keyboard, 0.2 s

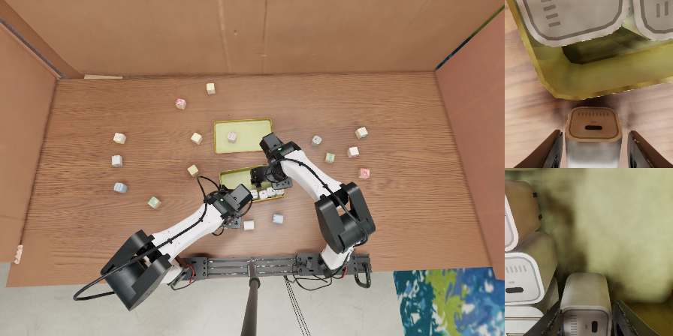R 95 896 229, 0 100 -2, -16 2 99, 33. L -85 909 87, -1 100 -1, 100 1 -7, 39. Camera 932, 0 96 29, 100 0 0

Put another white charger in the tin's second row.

R> a1 z12 L> x17
